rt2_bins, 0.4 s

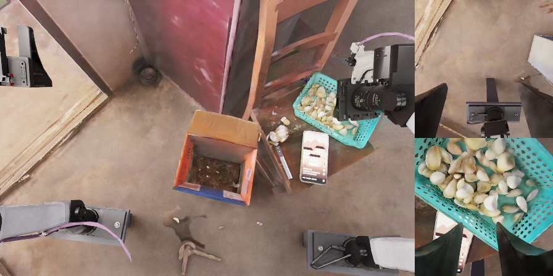R 355 -309 102, 43 7 -90, 19 -98 1, 40. L 280 407 308, 46 0 -89, 1 -100 1, 87. Camera 67 -1 735, 27 7 -96, 10 -99 -4

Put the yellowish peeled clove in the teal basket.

0 126 162 127 130 127 73 138 128 128 128 128 128 128 0
